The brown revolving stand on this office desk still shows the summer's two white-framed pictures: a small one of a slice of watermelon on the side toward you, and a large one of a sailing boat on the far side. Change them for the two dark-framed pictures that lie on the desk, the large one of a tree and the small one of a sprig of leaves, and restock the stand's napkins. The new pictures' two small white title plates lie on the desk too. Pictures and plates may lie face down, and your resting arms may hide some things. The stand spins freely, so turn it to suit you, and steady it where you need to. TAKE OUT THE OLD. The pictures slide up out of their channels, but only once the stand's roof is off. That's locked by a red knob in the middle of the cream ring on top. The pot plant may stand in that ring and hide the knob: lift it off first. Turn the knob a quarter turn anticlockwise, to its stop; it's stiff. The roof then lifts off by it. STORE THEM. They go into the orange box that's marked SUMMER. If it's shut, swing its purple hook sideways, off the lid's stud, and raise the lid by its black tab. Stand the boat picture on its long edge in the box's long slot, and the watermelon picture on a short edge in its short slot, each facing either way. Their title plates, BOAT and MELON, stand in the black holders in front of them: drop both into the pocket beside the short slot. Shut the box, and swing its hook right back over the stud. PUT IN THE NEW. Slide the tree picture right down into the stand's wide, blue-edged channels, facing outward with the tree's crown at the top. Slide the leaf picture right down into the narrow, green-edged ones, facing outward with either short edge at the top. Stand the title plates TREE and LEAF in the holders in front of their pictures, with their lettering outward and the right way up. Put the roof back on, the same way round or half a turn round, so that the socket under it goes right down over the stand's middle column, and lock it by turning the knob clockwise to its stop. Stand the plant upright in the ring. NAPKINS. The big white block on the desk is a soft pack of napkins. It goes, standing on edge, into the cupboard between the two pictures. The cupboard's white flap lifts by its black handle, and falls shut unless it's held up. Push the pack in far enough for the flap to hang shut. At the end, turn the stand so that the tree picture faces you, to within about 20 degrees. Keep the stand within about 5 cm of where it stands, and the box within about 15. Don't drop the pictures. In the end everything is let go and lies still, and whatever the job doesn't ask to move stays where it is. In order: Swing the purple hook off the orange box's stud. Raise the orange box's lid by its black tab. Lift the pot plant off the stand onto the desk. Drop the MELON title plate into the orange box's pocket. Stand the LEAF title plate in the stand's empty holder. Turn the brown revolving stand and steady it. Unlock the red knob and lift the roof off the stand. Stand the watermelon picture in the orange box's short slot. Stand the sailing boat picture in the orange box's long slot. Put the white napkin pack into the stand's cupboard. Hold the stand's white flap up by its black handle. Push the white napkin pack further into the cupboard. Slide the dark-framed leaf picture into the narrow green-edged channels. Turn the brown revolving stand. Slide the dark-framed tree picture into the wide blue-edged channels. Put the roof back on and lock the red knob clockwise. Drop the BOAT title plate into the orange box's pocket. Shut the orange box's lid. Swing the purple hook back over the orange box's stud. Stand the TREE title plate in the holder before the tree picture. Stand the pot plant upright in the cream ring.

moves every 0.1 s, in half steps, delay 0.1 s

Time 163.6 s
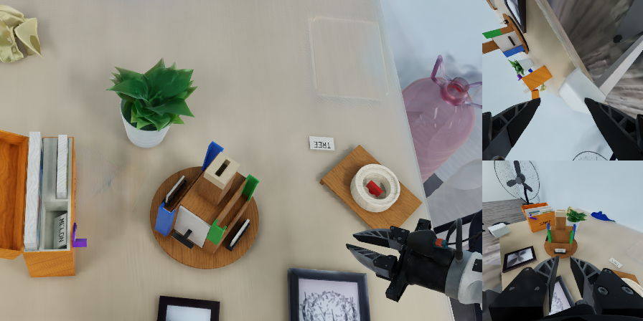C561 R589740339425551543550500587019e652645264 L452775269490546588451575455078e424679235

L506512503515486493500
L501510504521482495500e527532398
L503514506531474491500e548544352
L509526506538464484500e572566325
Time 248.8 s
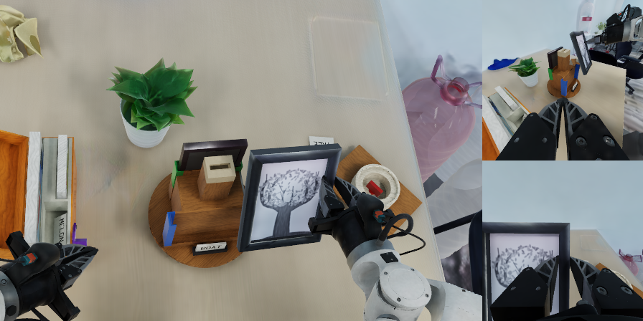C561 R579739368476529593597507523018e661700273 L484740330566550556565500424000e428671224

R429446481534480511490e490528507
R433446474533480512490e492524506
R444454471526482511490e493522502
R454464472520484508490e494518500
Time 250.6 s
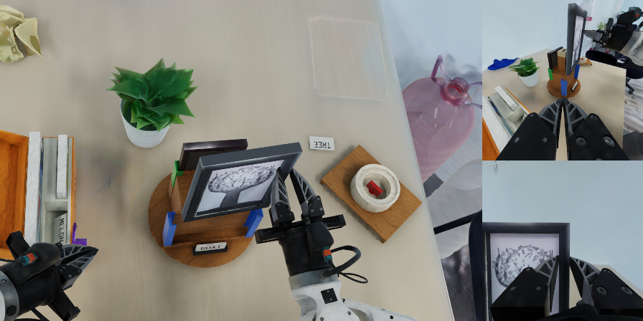C561 R556725363477483596597504524018e647726279 L484740330566550556565500424000e428671224

R486508492500506506490e475528500
R496506496
R499504499
hold
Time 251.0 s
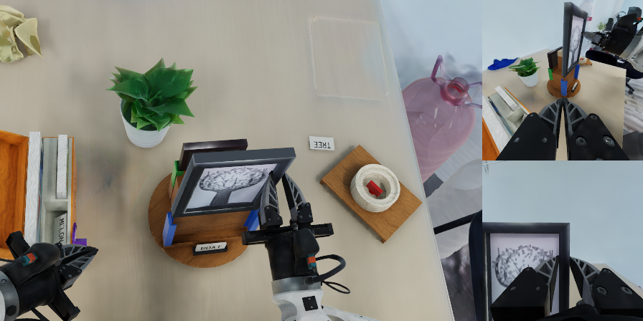C561 R554726361482482597598507520018e641733280 L484740330566550556565500424000e428671224

hold
R501510496499502499490
R504516493499506499490
R501514493
R499512496
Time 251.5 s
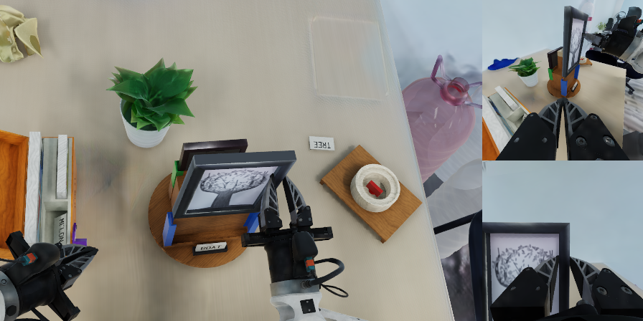C561 R554728361484482597598507517018e640734279 L484740330566550556565500424000e428671224

R500514500
R500516500e495512485
R499516499e494514483
R506514500
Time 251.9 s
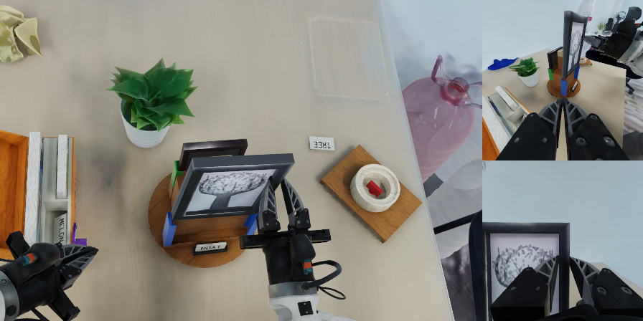C561 R554729361484482597598506517018e640735278 L484740330566550556565500424000e428671224

R513508501499502501490
R513502504
R506508503
R504512501
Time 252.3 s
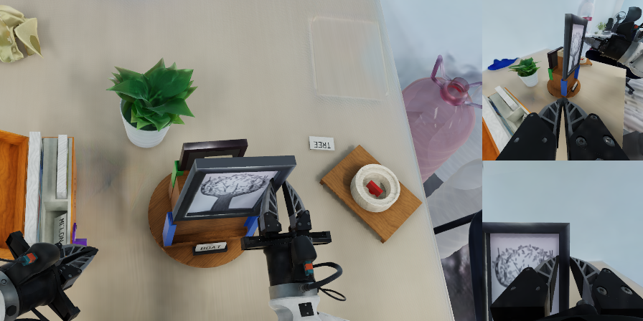C561 R555731361485482597598508517018e640736277 L484740330566550556565500424000e428671224

R503514500
R501518501
R501518501
R501516501499502496490e496510487
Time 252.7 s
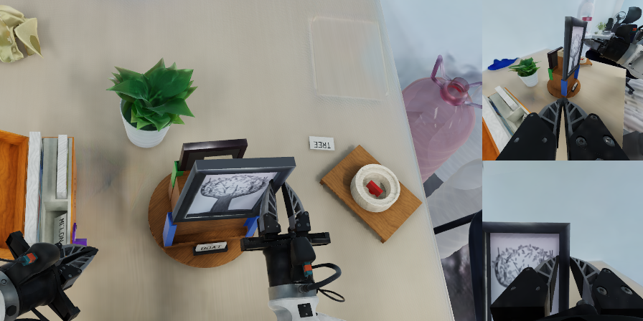C561 R555732361485482597598508517018e640736277 L484740330566550556565500424000e428671224

R503512500e498508487
R503510500
R504508501
R504506501
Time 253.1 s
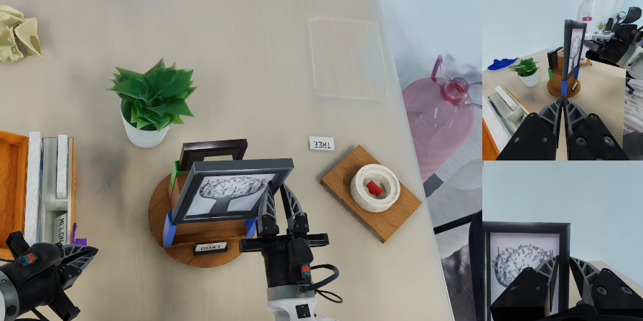C561 R555734361485482597598507516018e639737275 L484740330566550556565500424000e428671224

R504506501
R504506501
R504506501
R504504501
R503504500
R503502500
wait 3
R490528499501498493490
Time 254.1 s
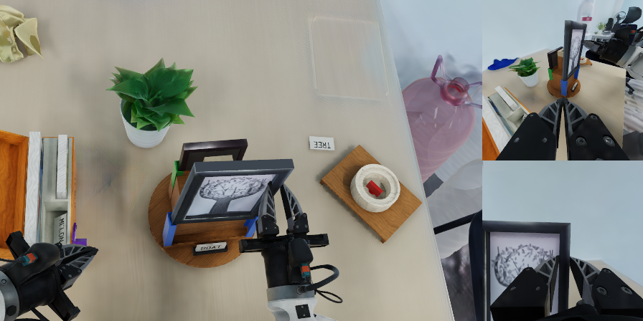C561 R555734361485482597599506516018e639737275 L484740330566550556565500424000e428671224

R479556496503496486490
R482546496501496490490
R489538497
R493540499
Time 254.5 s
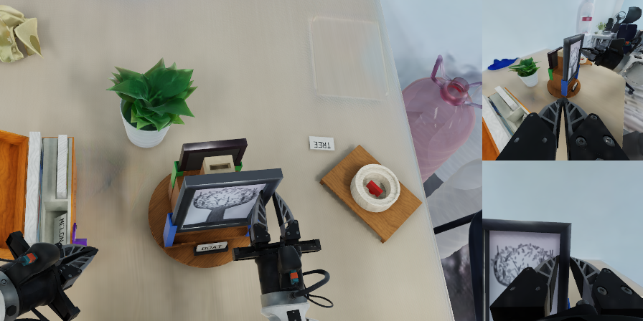C561 R553742360483483597599499517018e638738275 L484740330566550556565500424000e428671224

R491544497
R491522497
R494518497
R494518497
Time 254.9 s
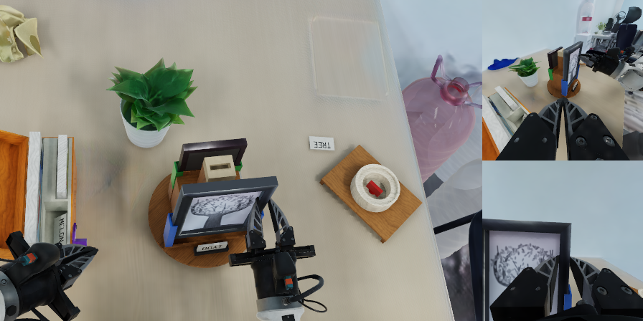C561 R553750361483482597598499517018e636740274 L484740330566550556565500424000e428671224

R493522499
R494520497
R494514497
R494510497
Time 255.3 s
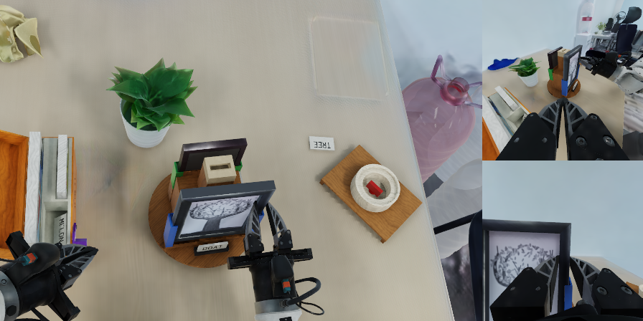C561 R553754360483482597598499518018e635741273 L484740330566550556565500424000e428671224

R494510497
R494508497
R494510497
R494508497
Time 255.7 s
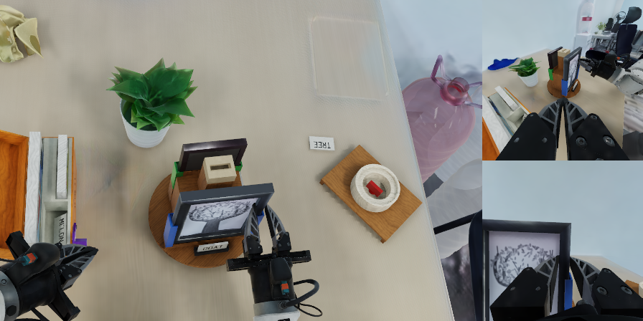C561 R553756360483482597598499518018e634742273 L484740330566550556565500424000e428671224

R494504497
R494498497
R494498497
R494498497
R496498499
R496498499
R496498499
R496498499
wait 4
